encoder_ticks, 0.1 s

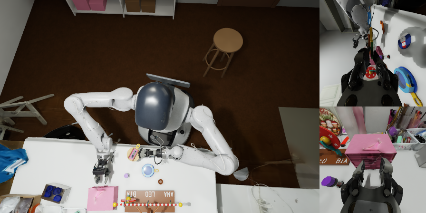R joints -140 22 117 -121 13 29 -30, 516 -257 112, 95 25 -18, 25 -97 -1, 45. L joints -17 -48 43 -132 111 26 -20, 285 -68 127, 28 -95 -13, -4 13 -99, 6. Camera 328 77 1340, -31 -8 -95, -25 97 0
452,2298,3378,666,2197,2373,1709,45,1856,1497,2539,546,3313,2344,1819,6

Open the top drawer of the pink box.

431,2329,3402,692,2220,2365,1703,46,1856,1497,2539,546,3313,2344,1819,0
